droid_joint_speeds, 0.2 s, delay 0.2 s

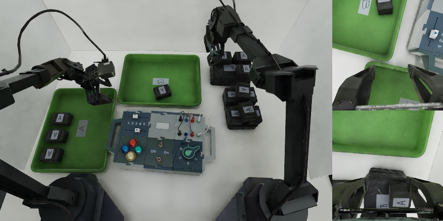R joints 14 46 -37 -2 78 101, 548 -160 135, 3 1 -100, 100 6 4, 66. L joints 4 12 28 -34 48 104, 380 239 124, 14 -40 -91, -97 -22 -5, 66. Camera -3 0 746, 44 3 -90, 1 -100 -2

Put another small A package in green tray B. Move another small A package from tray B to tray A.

[-0.14, 0.10, -0.14, 0.01, -0.01, -0.09, 0.00, -0.41, 0.19, -0.28, -0.52, -0.12, -0.21, 0.00]
